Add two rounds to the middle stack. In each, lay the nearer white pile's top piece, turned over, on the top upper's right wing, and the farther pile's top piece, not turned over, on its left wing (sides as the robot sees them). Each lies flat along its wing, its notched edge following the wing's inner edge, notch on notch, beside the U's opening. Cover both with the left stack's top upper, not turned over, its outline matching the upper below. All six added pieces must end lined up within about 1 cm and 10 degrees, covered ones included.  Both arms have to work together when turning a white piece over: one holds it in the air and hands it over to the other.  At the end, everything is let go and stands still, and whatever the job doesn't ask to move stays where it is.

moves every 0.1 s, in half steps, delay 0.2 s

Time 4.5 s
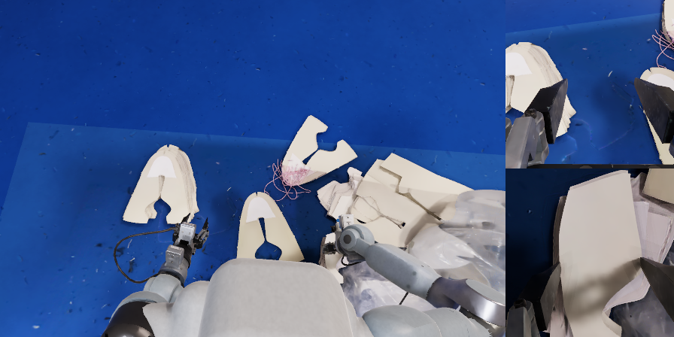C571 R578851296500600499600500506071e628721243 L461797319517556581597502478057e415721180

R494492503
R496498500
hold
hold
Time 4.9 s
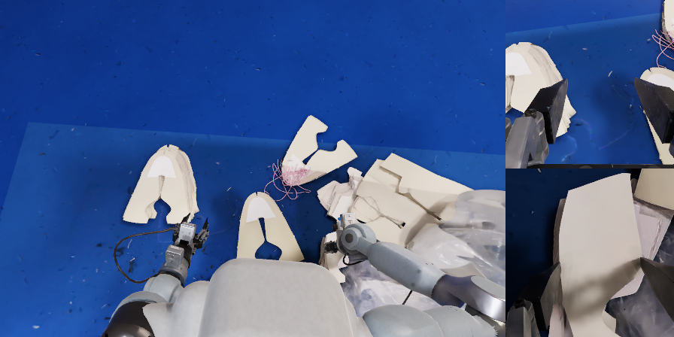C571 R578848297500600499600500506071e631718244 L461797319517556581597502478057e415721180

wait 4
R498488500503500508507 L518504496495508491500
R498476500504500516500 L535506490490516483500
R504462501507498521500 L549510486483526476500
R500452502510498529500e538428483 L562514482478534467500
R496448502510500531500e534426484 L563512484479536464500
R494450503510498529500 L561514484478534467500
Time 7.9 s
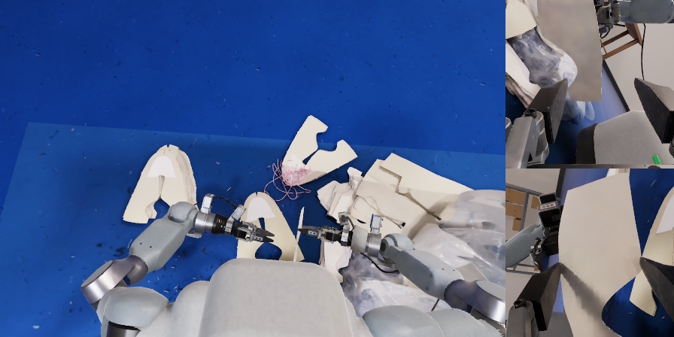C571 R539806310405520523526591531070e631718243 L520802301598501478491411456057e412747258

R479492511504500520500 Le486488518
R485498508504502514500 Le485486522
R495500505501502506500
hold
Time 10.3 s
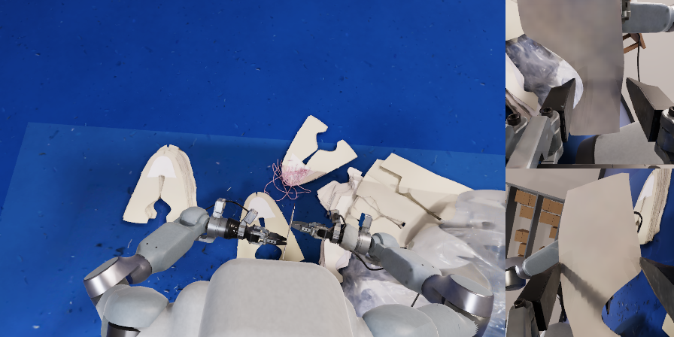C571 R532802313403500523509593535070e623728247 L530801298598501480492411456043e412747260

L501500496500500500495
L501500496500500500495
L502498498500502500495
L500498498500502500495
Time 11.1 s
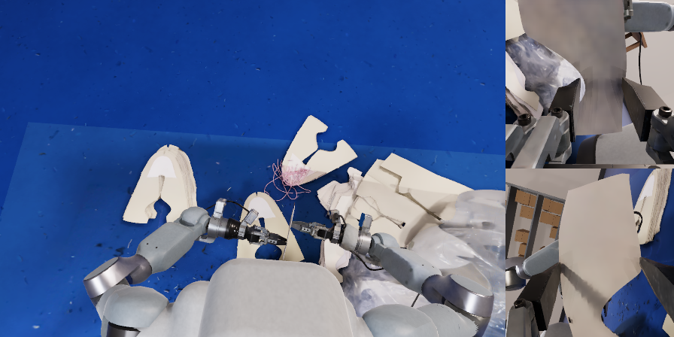C571 R532802313403500523509593535070e623728247 L530802298598502480493411456035e412747260

hold
hold
hold
R500500500502500500514
R500500500502500500514
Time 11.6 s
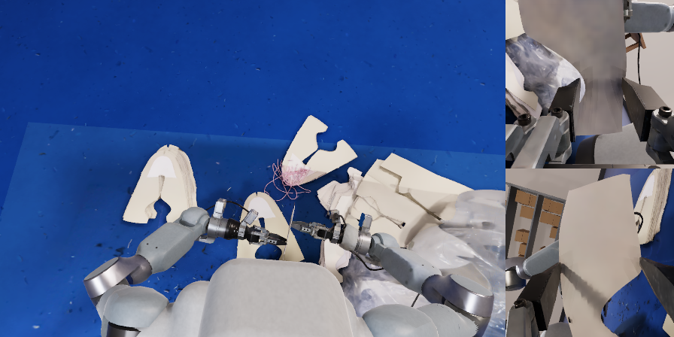C571 R532802313403500523509593535070e623728247 L530802298598501480492410456035e412747260

R500500500500500500511
L496502502
L496502502
hold
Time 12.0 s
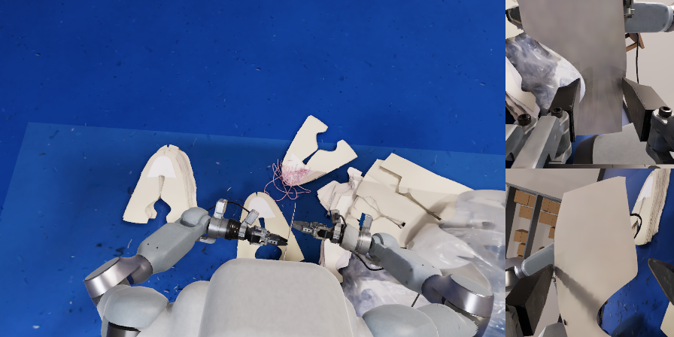C571 R532802313403501524509593535084e623728246 L531801297598501480492410457035e413747260

hold
R515500494
R531500490
R565506484505492479505 L502512502500496512500
R588510479513482458505 L504524501497490523500
R598506496520478451505 L506530497492484533500
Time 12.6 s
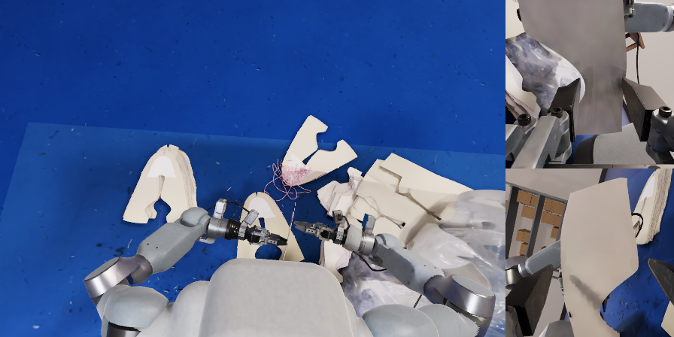C571 R536803311402502522510593536084e625725246 L531802298598503481494410457035e412747259

R589508505520478451500 L507540493489482544500
R583520516520478451500 L509534493492482545500e467484462
R580526526520478451500e518460502 L512532497491480543500e478490470
R568534546520478451506e507478511 L511534493491482543500
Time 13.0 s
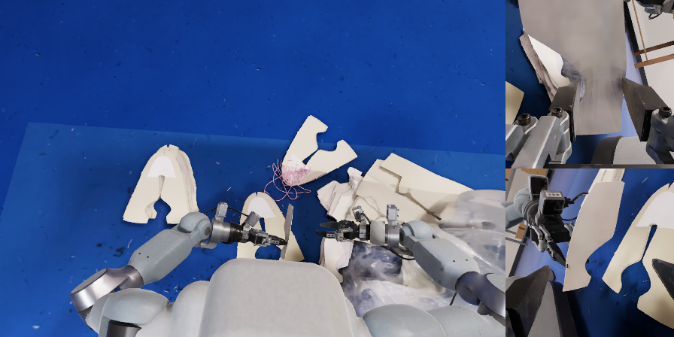C571 R556807309407535509535579550089e634711246 L531812299595531492526411463035e406745252

R564538559520480451506 L513536488489482544500
R557540565520478453506 L518532496491480543500
R548542565520478453500 L518534498491480543500e539522493
R546546565520478451500 L516534498489480544500e546524512
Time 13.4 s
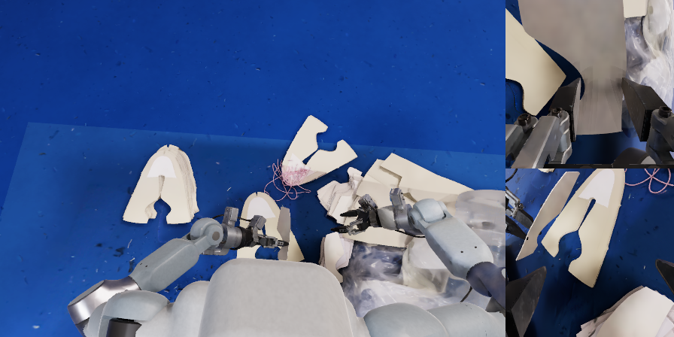C571 R572816317425567502551554567095e636705249 L532823300578562502561424476035e407746246

R546546561518478451500 L512538499492482545500
R535556556518478453505 L518536498492480545500
R527568551518476453505 L514540496490480546500e588530525
R510572535517478456500 L509546495490480546500e586522546
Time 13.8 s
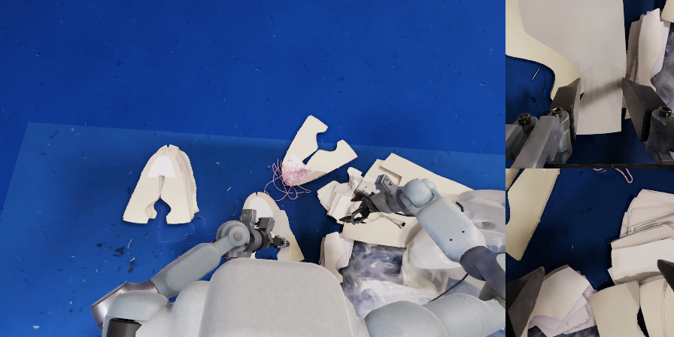C571 R584827330454589504554524581097e634706256 L533832301551586507586449492035e419752245

R499570524515482460500 L504548501492480547500
R493556509510486470500 L508544497489482544500
R486544500507488479500 L506542497491484539500e591504551
R493524495503494490500 L498534502494486531500e560496557
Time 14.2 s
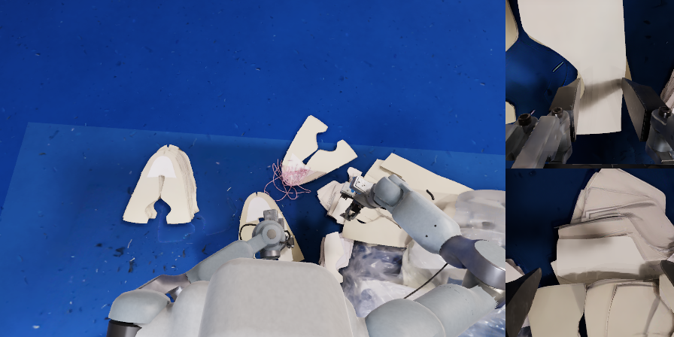C571 R587841338483598511545498589101e629711263 L534842300519598506598481509035e439757251

R493510493 L494526503497492523500
L498516500498496512500
L502508498e508498513
Le497498510
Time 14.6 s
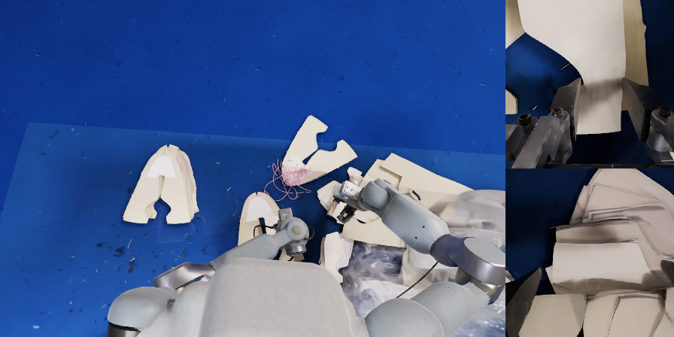C571 R586845338490599513541493591101e627713265 L534848300499600502598501518034e452757258

hold
hold
hold
hold
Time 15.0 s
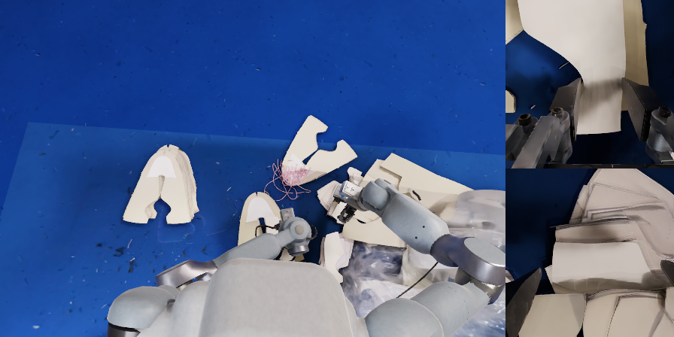C571 R586845338490599513541493591101e627714265 L534848300498600501598502519034e453757260

hold
R498516500 L500512500
R496530502 L500524498
R496534500 L500526496
R502528502 L502520498498498500500e496492535
R504522501 L504514498e493490541
R502518502 L497512508
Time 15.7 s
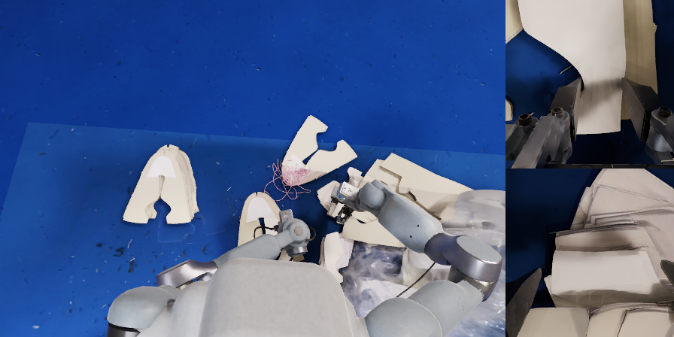C571 R585850338489599512541493591101e624716267 L534853299498600501598502519034e453757261

R500516502 L498514500
R502510502 L500508498
R502510502 L502506498e498492529
R502512502 L504508500e496490535
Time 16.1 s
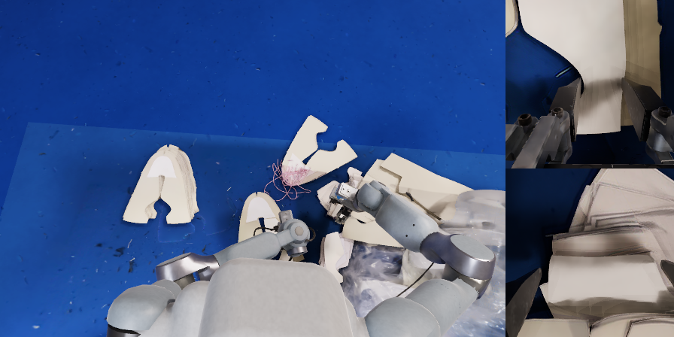C571 R585854339489599512541493591101e622718268 L534855300497600501598502520034e452756265

R500512502 L497510506
R502506500502500500495 L496506502500500502514
R504502500502500500495 L500502498500500502513
R504500500500500500495 L502500500500500500510
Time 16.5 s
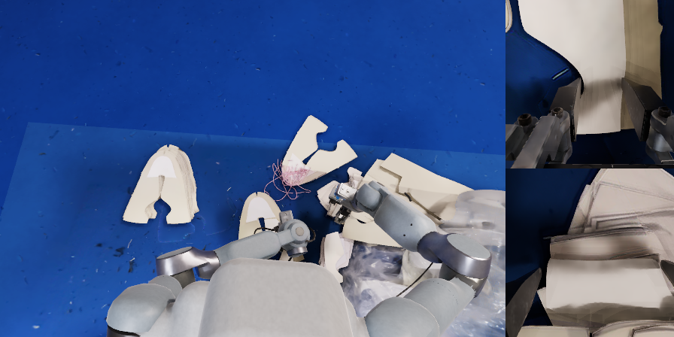C571 R584856339489599513542493591101e621719268 L534857300497600501598502520036e452755269

R502498502500500500495 L504498500
R502498502500500500495
R502500502500500500495 L504498500
R502500502500500500495
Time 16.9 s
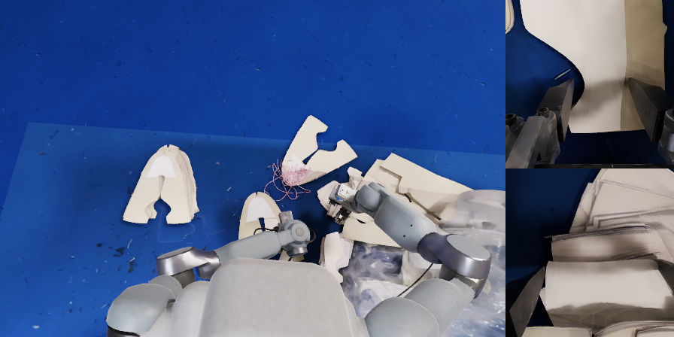C571 R584856338489599513541493591094e621720268 L534857300497600501598503520047e452755269

R502500502500500500495
R500498502500500500495
R500498502500500500495
R500500502500500500508
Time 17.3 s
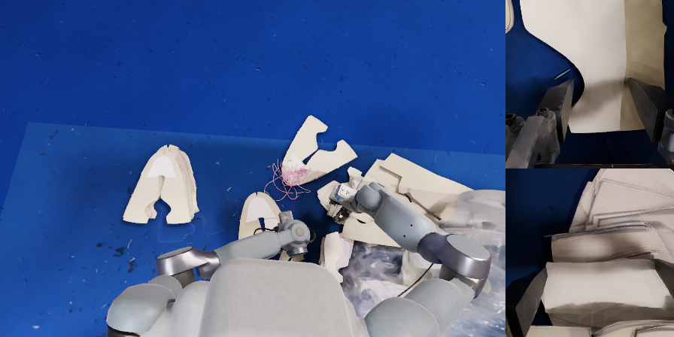C571 R585856338489599512541493591091e621720268 L534857300497600501598503520047e452755269

hold
hold
hold
hold
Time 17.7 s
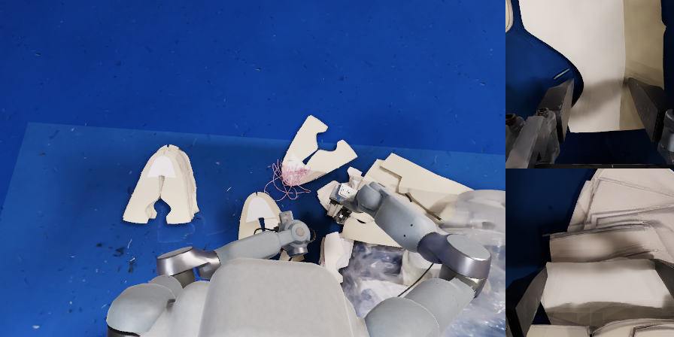C571 R585856339489599512542493591091e621720268 L534857300497600501598503520047e452755269

R494494503 L500482500
R488488503 L500466500
R462482517 L486428504500504500507
R439480528 L469398508500506500507e442484533
R424472534500506502500 L436416522504508498509e410476537
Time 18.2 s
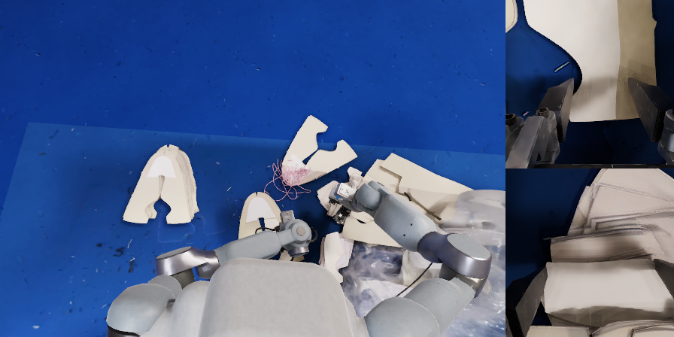C571 R584855339490599512542493591091e621720269 L534852299497600500598503519048e449754270

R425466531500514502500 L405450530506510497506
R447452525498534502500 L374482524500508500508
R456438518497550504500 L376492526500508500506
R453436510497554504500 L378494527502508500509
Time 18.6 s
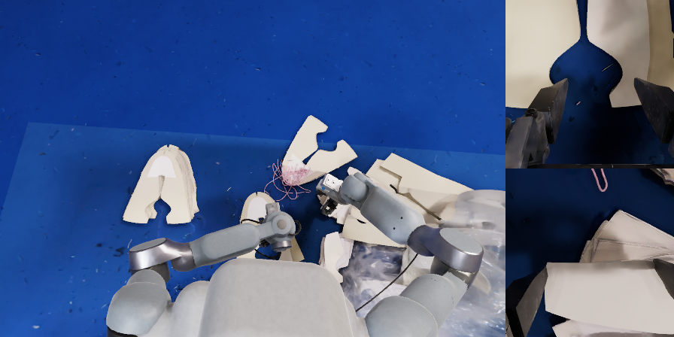C571 R572849345491599512550494586090e618720273 L518838303497600501599503513057e432750274

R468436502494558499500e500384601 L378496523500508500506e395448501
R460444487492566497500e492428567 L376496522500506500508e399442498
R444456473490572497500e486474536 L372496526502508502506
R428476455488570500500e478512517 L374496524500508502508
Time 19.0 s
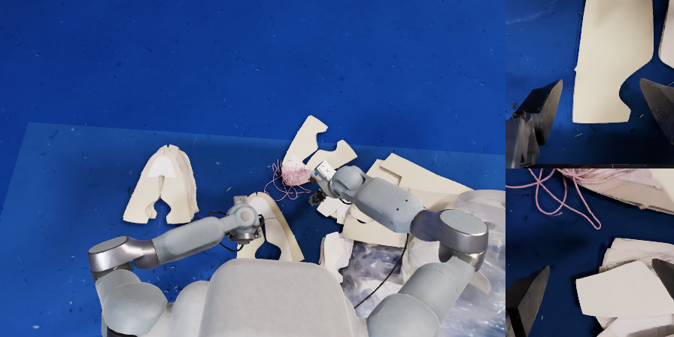C571 R563839349491599514576498564089e618711282 L493837308498600501600502508067e410741274

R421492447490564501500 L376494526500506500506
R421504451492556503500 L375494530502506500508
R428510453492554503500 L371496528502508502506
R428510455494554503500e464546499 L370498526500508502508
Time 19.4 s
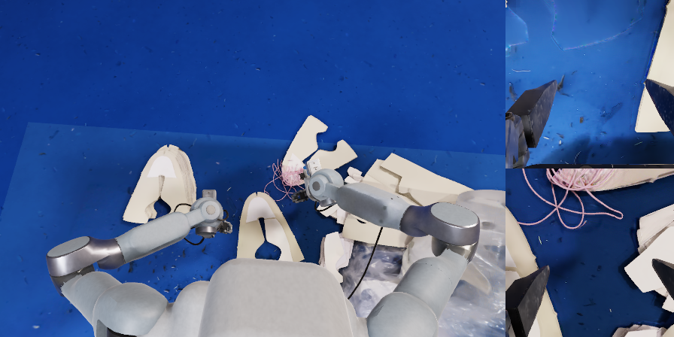C571 R551835342498599511598500521089e614712286 L468837313499600501600501502075e393728271

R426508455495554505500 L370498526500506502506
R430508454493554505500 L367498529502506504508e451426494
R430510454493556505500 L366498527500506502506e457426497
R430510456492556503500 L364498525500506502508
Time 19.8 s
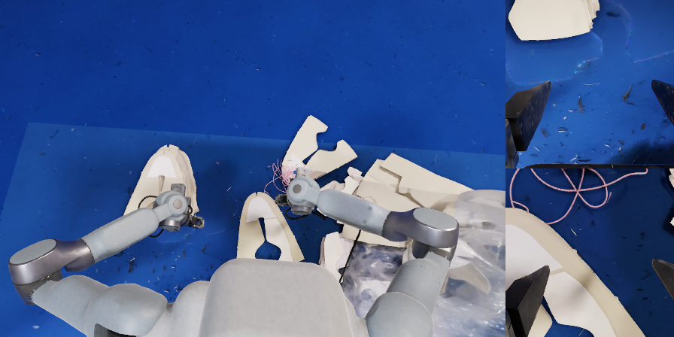C571 R537836335500600508598502480089e607721285 L444836318499600502600501495084e381715267

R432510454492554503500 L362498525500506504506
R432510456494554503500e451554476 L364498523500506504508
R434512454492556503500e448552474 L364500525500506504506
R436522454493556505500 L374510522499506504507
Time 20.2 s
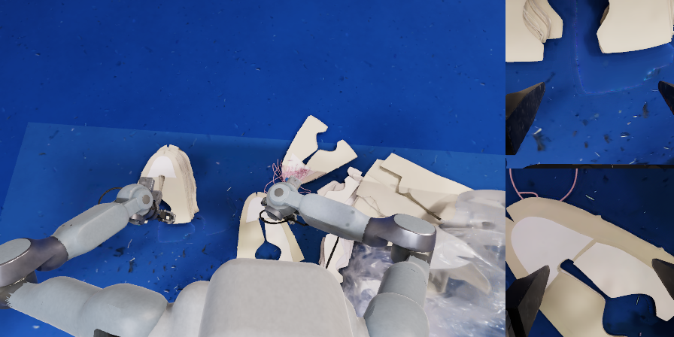C571 R524837327500600505581502442089e597731283 L419835323500600503599501489093e374703266

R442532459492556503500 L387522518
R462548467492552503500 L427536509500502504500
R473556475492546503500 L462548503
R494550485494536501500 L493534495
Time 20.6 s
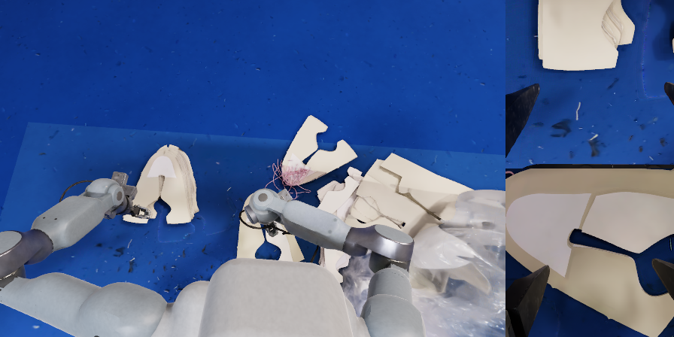C571 R511841321499600501552502414089e587740278 L397838328499600503599502485100e373696269

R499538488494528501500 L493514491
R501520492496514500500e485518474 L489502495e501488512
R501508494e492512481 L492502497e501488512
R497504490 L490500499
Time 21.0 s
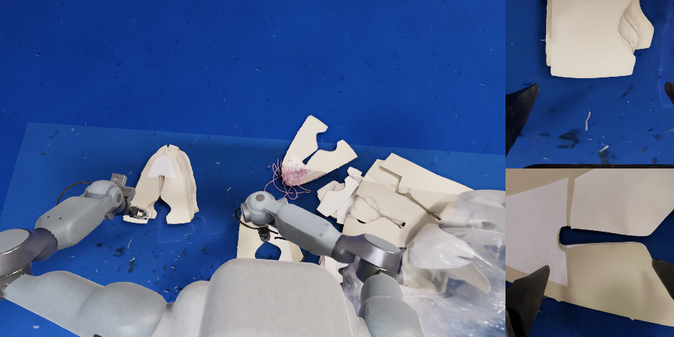C571 R509850319498600499530499405089e581746273 L396843328499600503599502485100e374699271

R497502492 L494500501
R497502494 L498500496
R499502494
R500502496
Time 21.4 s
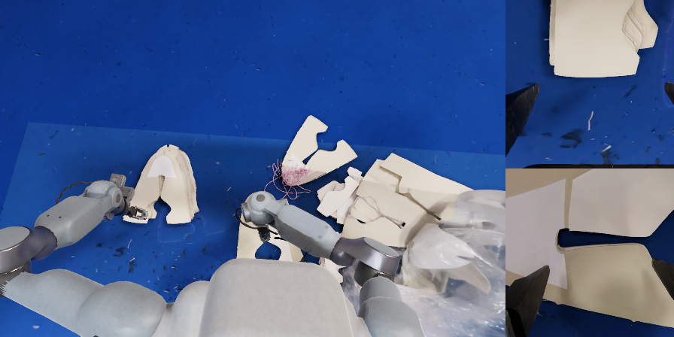C571 R509850319498600498529499404089e580747272 L395843328498600503599503484100e374698272

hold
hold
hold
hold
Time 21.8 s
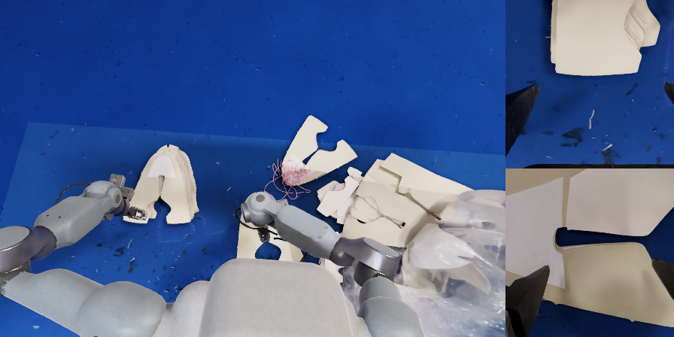C571 R509850318498600498529499404089e580747272 L394843328498600503599503485100e374697272

R500482500500484500490
R500464500500466500490
R507440511502442502500
R516426516504428501504
R537432524504424501505
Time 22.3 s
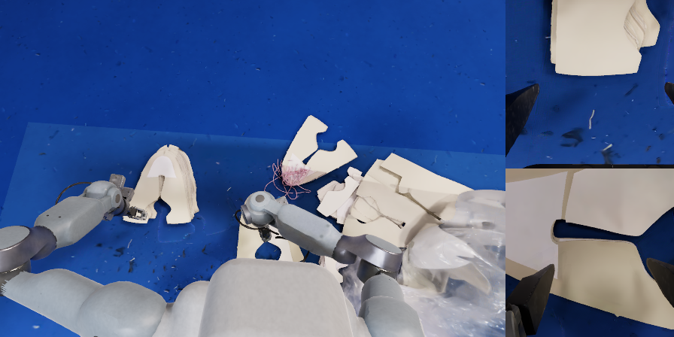C571 R509846317498600496546498411081e583744274 L394843328498600503599503485100e374697272

R550444526502422502500
R566464530502424500500
R571476533504424500500
R573482533502424500500
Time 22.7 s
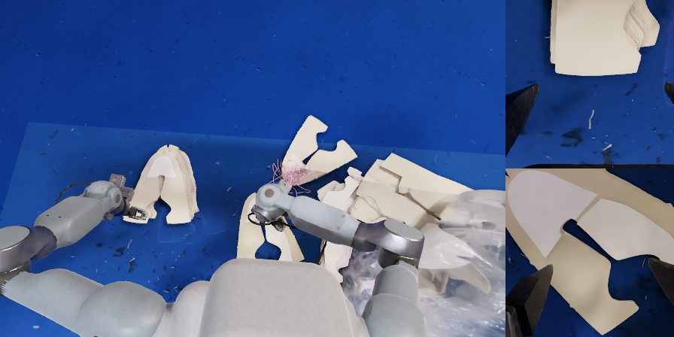C571 R517834321498600496586499450084e594734282 L394843328498600503599503485100e374697272

R574482531502426500500
R577484533502426500500
R578486531502424500500
R576490531502426500500
